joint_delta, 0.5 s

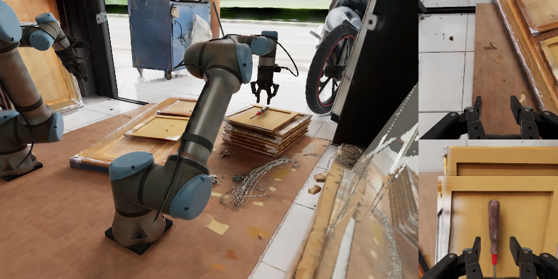R joints -84 -141 -37 -94 91 9, 825 -384 190, 0 -1 -100, -5 -100 1, 50. L joints -51 -66 -124 -60 76 37, 434 436 282, 43 0 -90, 0 -100 0, 49. Camera -442 -845 575, 78 47 -41, 52 -85 0

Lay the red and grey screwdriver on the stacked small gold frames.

R500492562445500500501 L500500500500500500501
